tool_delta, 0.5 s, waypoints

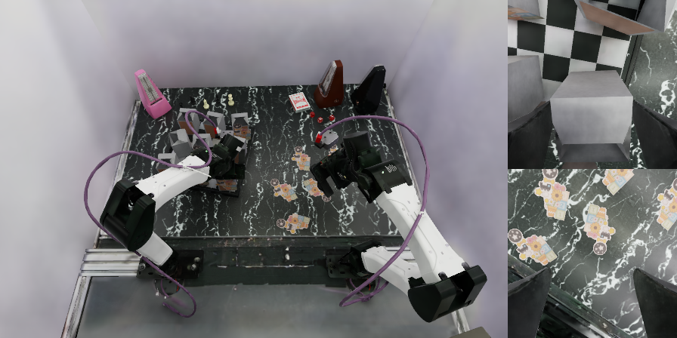R 203 755 386, -34 78 52, 79 -7 61, 88. L -126 867 463, -2 84 54, 100 3 -1, 80. Camera 956, -3 88 48, 100 3 0

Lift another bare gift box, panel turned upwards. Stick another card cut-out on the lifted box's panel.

R455398586533514462501 L546484427486521492501
